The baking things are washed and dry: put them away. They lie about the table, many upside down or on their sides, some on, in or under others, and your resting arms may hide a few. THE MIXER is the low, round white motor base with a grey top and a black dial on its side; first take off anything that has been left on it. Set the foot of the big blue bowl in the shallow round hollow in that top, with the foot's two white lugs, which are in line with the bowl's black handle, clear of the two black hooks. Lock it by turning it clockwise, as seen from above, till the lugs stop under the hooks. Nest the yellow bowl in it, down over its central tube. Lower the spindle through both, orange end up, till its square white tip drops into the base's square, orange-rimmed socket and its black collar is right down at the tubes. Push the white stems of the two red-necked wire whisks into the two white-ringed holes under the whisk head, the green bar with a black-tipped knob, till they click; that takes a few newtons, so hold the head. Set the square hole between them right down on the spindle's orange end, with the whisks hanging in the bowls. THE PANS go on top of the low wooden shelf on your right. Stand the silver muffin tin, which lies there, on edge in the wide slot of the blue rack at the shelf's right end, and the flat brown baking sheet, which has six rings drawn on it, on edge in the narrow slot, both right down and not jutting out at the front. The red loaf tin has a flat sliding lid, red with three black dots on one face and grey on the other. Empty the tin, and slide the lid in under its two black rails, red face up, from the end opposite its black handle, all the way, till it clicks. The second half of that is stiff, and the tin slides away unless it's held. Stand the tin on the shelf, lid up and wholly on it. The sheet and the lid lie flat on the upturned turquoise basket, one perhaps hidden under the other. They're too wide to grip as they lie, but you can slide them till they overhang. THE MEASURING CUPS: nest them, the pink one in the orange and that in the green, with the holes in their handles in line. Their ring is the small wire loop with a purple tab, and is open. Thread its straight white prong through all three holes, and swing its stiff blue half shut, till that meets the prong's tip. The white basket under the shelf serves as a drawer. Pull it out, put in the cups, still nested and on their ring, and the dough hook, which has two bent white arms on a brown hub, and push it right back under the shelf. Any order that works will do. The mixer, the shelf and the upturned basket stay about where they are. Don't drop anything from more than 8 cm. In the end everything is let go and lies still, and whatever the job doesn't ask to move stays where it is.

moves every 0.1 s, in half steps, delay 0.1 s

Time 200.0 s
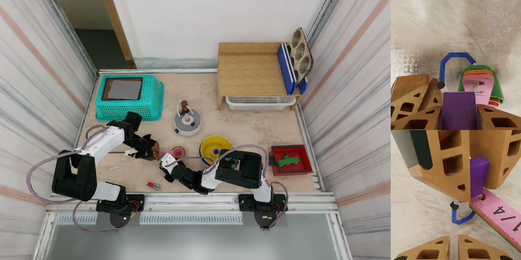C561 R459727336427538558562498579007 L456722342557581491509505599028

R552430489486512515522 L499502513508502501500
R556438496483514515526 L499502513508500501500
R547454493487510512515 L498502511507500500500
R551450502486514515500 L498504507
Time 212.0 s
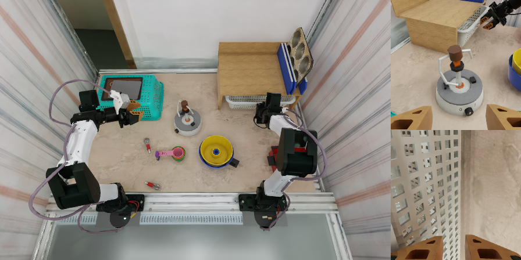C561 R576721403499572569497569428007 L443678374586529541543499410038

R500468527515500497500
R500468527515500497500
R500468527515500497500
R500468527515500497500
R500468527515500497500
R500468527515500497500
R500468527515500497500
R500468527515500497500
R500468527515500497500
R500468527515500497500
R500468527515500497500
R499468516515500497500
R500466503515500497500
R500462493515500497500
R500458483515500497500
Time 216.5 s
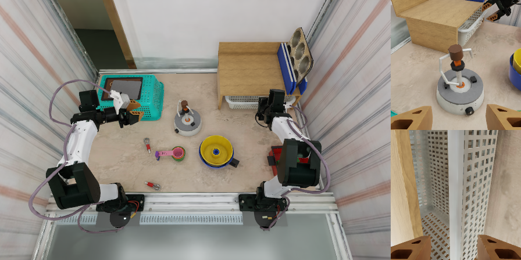C561 R576710401500566575499575434032 L443678374586530541543499410038

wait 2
R499504513
R501506524503502500500
R502514533
R504510539
R502492540510502500500
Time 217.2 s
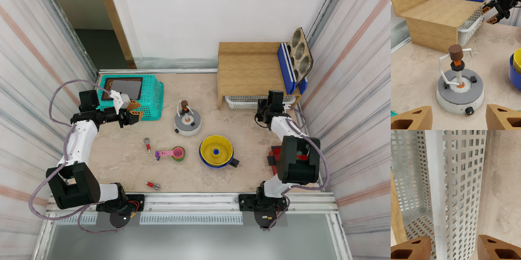C561 R576714401500569572499572431032 L443678374586530541543499410038

R502480543514502499500
R503482548514502499500
R502484550514502499500
R502490553513502498500
R501494556512500499500
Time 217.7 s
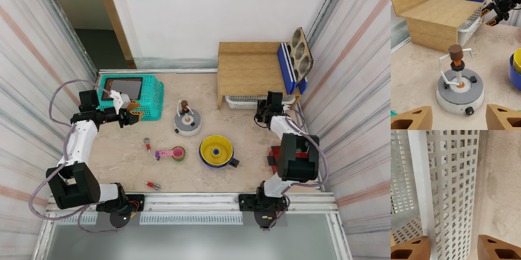C561 R576716402500570572499572430032 L443678374586530541543499410038

R500500554512500499500
R501502552510500500500
R501500546510502500500
R502498543512502499500
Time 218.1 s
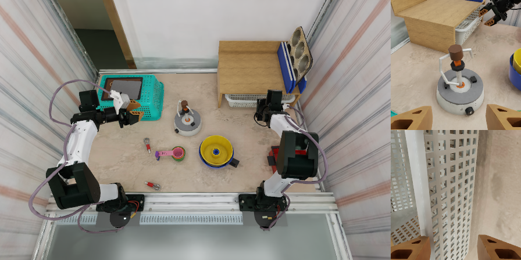C561 R576716404499570572499572430032 L443678374586530541543499410038

R502498540512502499468
R502498540512502499468
R500498534509502499488
R501478532512502499500
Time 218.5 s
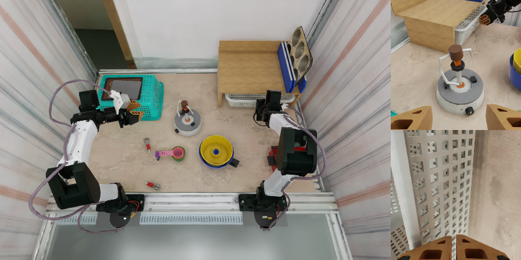C561 R576719405499570571499571430000 L443678374586530541543499410038

R501468529513502498500
R504474522509502499500
R503478518509502499500
R503478518509502499500
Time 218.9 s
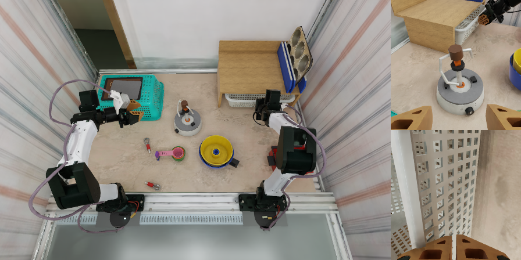C561 R576719407499569572499572431000 L443678374586530541543499410038

R503478518509502499500
R503478518509502499500
R503478518509502499500
R503480518509502499500
R503478518509502499500
R503478518509500499500
R504478505509500499500
R503476490509500499500
R503468483502502499500
R501460474494502499500
R501454474487502499521
R501458474480502500521
